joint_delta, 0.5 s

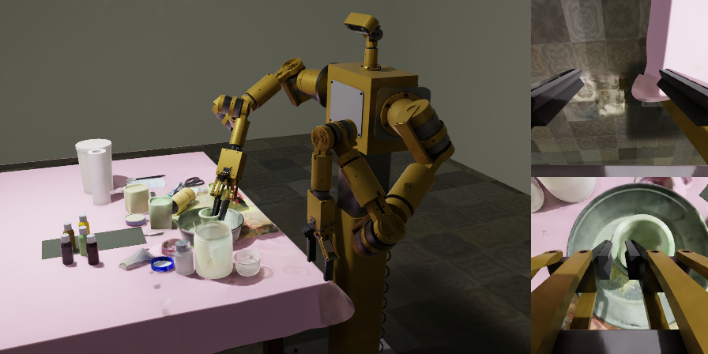R joints -32 85 46 -82 32 96 21, 489 -14 87, 36 29 -89, 65 -76 2, 15. L joints 34 50 -63 -114 -78 135 -70, 344 481 107, -2 -2 -100, 0 -100 2, 91. Camera 927 1681 861, -32 -88 -34, -94 34 0

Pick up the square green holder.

R495497499504499491498521 L500504503499501499496500
